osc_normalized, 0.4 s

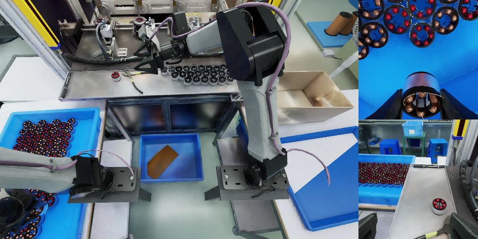R 392 146 273, -15 96 -23, 99 15 -1, 68. L -77 440 107, 5 -9 -99, 90 -43 8, 34. Camera -79 7 688, 48 -2 -88, -2 -100 1

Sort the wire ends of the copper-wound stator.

[0.000, -0.001, 0.003, 0.000, 0.000, 0.000, -0.53, -0.022, -0.012, -0.092, 0.009, -0.001, -0.014, 0.49]
